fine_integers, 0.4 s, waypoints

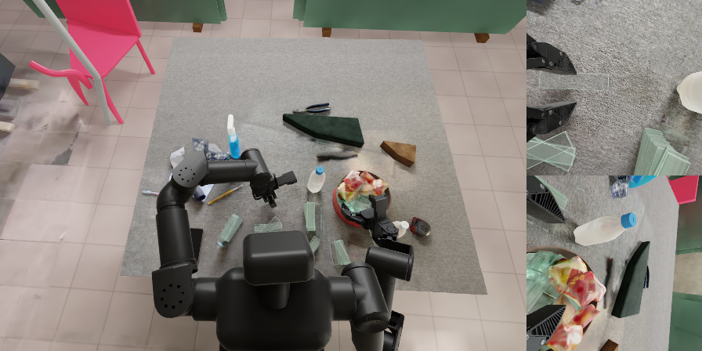R 373 -330 176, 78 23 -58, 27 -96 -1, 108. L 408 2 39, 7 -13 -99, -92 -38 -2, 43. Camera -6 12 1238, 41 2 -91, 2 -100 -2
37274,-32970,17610,-26547,-3603,-13570,10800,40762,169,3907,25494,-17042,1995,4280

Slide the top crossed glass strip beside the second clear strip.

37274,-32971,17610,-26547,-3602,-13570,10800,28329,869,5681,28756,-11157,2086,4726
